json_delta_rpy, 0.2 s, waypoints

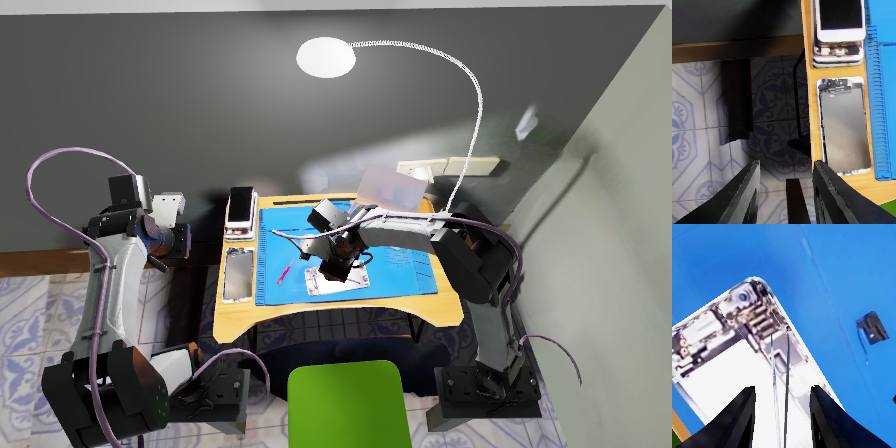R 266 24 23, 8 21 -97, 94 -35 0, 30. L 252 350 177, 45 -3 -89, -1 -100 2, 30. Camera -179 45 891, 56 -3 -83, -2 -100 3

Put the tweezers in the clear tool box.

{"right": {"rotation": {"roll": 0.1, "pitch": -0.1, "yaw": 0.0}, "grip": 0.28}, "left": {"position": {"x": 0.2, "y": 0.2, "z": -0.7}, "rotation": {"roll": 0.1, "pitch": 0.1, "yaw": 0.0}, "grip": 0.34}}
